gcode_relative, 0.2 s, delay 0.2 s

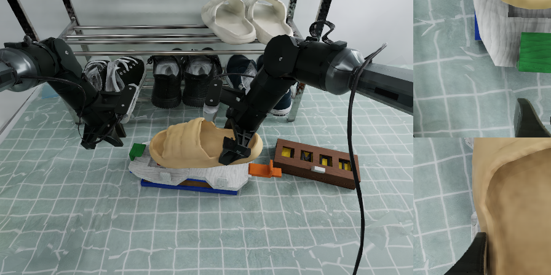R 365 -9 129, 7 37 -93, 98 -18 0, 83. L 408 235 103, 10 -24 -96, -98 14 -14, 19. Camera 2 35 527, 69 0 -72, -1 -100 0

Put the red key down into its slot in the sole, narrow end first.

T1 G91 G1 X0.5 Y2.8 Z-10.8 A0.1 B0.1 C0.0 S59.6
T2 G91 G1 X0.0 Y0.0 Z0.0 A0.0 B0.0 C0.0 S19.2
